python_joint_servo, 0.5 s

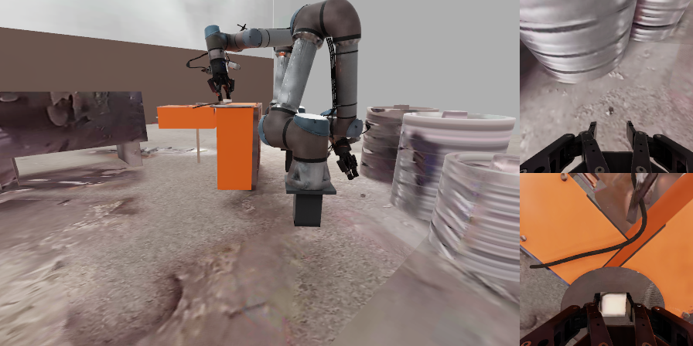R joints 314 -82 -106 -83 104 -91, 354 -74 424, -18 18 -97, -71 -71 0, 41. L joints -42 -66 143 -169 -119 -92, -241 50 86, -37 31 -88, 64 76 0, 50. Camera 128 1172 453, 5 -95 -30, -100 -5 0
right.servo_j([5.478, -1.429, -1.848, -1.443, 1.820, -1.584])
right.gripper.move(0.041)
left.servo_j([-0.740, -1.144, 2.504, -2.950, -2.085, -1.603])
left.gripper.move(0.050)

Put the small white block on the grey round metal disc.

right.servo_j([5.478, -1.432, -1.860, -1.429, 1.820, -1.584])
right.gripper.move(0.001)
